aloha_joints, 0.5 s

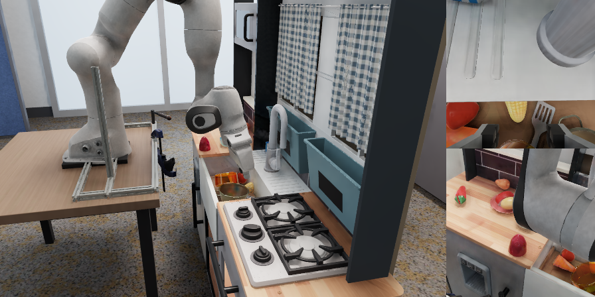R joints -14 38 -9 -144 -7 196 31, 430 -180 -19, 21 -14 -97, 0 -99 15, 44. Camera 166 -1171 494, 18 90 -39, 98 -20 -1
[-0.237, 0.664, -0.151, -2.510, -0.116, 3.420, 0.544, 0.56]

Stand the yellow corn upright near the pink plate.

[-0.237, 0.801, -0.134, -2.402, -0.091, 3.428, 0.561, 0.58]
